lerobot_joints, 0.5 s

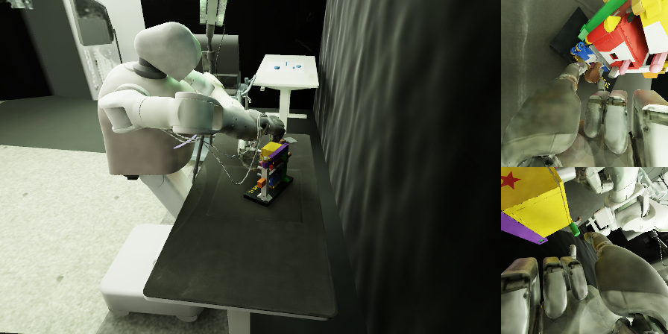R joints 114 -26 -34 97 -53 -20 -16, 476 83 249, -2 62 -78, -99 -10 -5, 29, tips -52 -76 196, -49 -112 195, -28 -79 96, -7 -84 89, 10 -90 78. L joints 52 -50 16 95 137 -42 6, 422 77 83, 74 -44 -51, -50 -86 2, 37, tips -46 71 196, -44 116 196, -25 77 97, -6 79 93, 13 85 83. Camera 473 -1095 816, -6 84 -53, 100 7 0
{"right_j1.pos": 114.3, "right_j2.pos": -26.4, "right_j3.pos": -34.3, "right_j4.pos": 97.3, "right_j5.pos": -53.2, "right_j6.pos": -19.6, "right_j7.pos": -16.4, "right_grip.pos": 30, "right_thumb_x.pos": -51.9, "right_thumb_y.pos": -75.9, "right_thumb_z.pos": 195.8, "right_index_x.pos": -49.3, "right_index_y.pos": -112.1, "right_index_z.pos": 194.9, "right_middle_x.pos": -27.6, "right_middle_y.pos": -79.5, "right_middle_z.pos": 96.2, "right_ring_x.pos": -7.1, "right_ring_y.pos": -83.6, "right_ring_z.pos": 89.0, "right_little_x.pos": 10.0, "right_little_y.pos": -90.1, "right_little_z.pos": 78.5, "left_j1.pos": 52.2, "left_j2.pos": -49.8, "left_j3.pos": 16.2, "left_j4.pos": 94.8, "left_j5.pos": 137.2, "left_j6.pos": -42.4, "left_j7.pos": 5.6, "left_grip.pos": 38, "left_thumb_x.pos": -45.6, "left_thumb_y.pos": 70.7, "left_thumb_z.pos": 195.9, "left_index_x.pos": -43.7, "left_index_y.pos": 116.2, "left_index_z.pos": 195.6, "left_middle_x.pos": -25.5, "left_middle_y.pos": 77.0, "left_middle_z.pos": 97.0, "left_ring_x.pos": -6.1, "left_ring_y.pos": 78.6, "left_ring_z.pos": 92.7, "left_little_x.pos": 13.0, "left_little_y.pos": 84.7, "left_little_z.pos": 83.5}

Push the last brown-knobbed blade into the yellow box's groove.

{"right_j1.pos": 114.3, "right_j2.pos": -26.4, "right_j3.pos": -34.3, "right_j4.pos": 97.3, "right_j5.pos": -53.2, "right_j6.pos": -19.6, "right_j7.pos": -16.4, "right_grip.pos": 32, "right_thumb_x.pos": -51.8, "right_thumb_y.pos": -76.2, "right_thumb_z.pos": 195.7, "right_index_x.pos": -49.2, "right_index_y.pos": -111.7, "right_index_z.pos": 194.8, "right_middle_x.pos": -27.6, "right_middle_y.pos": -79.5, "right_middle_z.pos": 96.2, "right_ring_x.pos": -7.1, "right_ring_y.pos": -83.7, "right_ring_z.pos": 88.9, "right_little_x.pos": 10.0, "right_little_y.pos": -90.1, "right_little_z.pos": 78.5, "left_j1.pos": 52.4, "left_j2.pos": -55.8, "left_j3.pos": 16.9, "left_j4.pos": 102.6, "left_j5.pos": 140.7, "left_j6.pos": -41.2, "left_j7.pos": 8.0, "left_grip.pos": 41, "left_thumb_x.pos": -45.6, "left_thumb_y.pos": 70.8, "left_thumb_z.pos": 195.9, "left_index_x.pos": -43.4, "left_index_y.pos": 115.3, "left_index_z.pos": 195.4, "left_middle_x.pos": -25.5, "left_middle_y.pos": 77.0, "left_middle_z.pos": 97.0, "left_ring_x.pos": -6.1, "left_ring_y.pos": 78.6, "left_ring_z.pos": 92.8, "left_little_x.pos": 12.9, "left_little_y.pos": 84.9, "left_little_z.pos": 83.3}
